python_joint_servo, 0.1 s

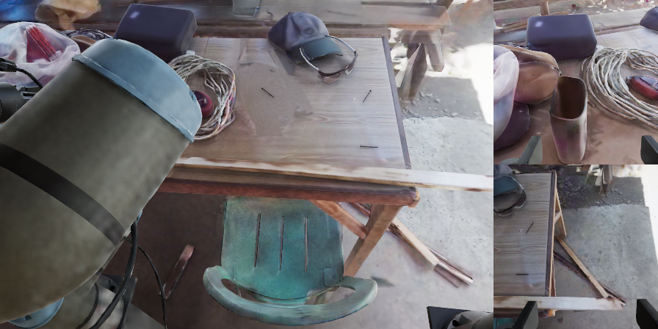R joints -72 -54 -111 -78 83 15, 376 -438 430, 49 1 -87, 2 -100 0, 88. L joints -19 -60 -145 -57 39 81, 410 519 226, 77 -20 -60, -25 -97 0, 88. Camera -111 -5 764, 56 11 -82, 11 -99 -6
right.servo_j([-1.253, -0.946, -1.941, -1.355, 1.451, 0.262])
right.gripper.move(0.088)
left.servo_j([-0.339, -1.053, -2.534, -0.995, 0.677, 1.415])
left.gripper.move(0.088)

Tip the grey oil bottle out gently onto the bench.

left.servo_j([-0.272, -1.369, -2.608, -0.806, 0.541, 1.659])
